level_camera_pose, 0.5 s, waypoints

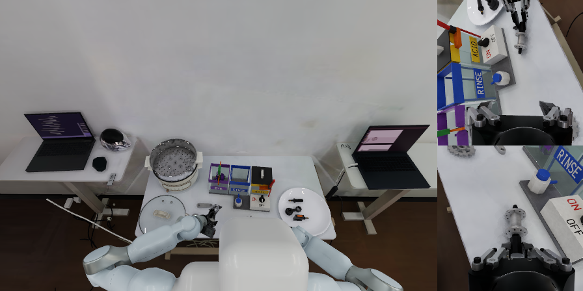R 232 1316 481, -49 72 49, 47 -26 85, 21. L -9 1171 483, 42 74 52, -29 65 -70, 85. Camera 1339, -1 77 64, 100 1 0
R558829370451572549547474585021 L498793371542574552471565430085

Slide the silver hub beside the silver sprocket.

R557823370451572549546474585000 L506795372548572550469568434054
